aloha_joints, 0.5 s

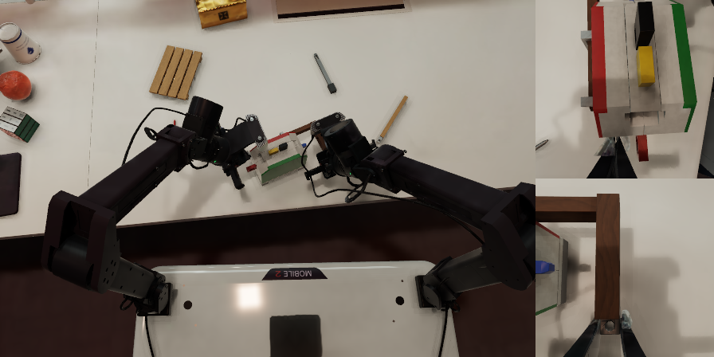R joints 38 91 50 -18 8 12, 309 -96 48, 46 19 -87, 39 -92 0, 14. L joints -23 90 56 -29 24 43, 302 99 76, 18 -54 -82, -94 -33 1, 1. Camera -36 55 902, 33 0 -95, -3 -100 -1
[-0.404, 1.566, 0.974, -0.509, 0.411, 0.747, 0.02, 0.661, 1.593, 0.874, -0.313, 0.139, 0.211, 0.16]

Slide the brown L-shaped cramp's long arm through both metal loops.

[-0.402, 1.565, 0.973, -0.499, 0.413, 0.748, 0.02, 0.729, 1.615, 0.898, -0.325, 0.173, 0.283, 0.00]
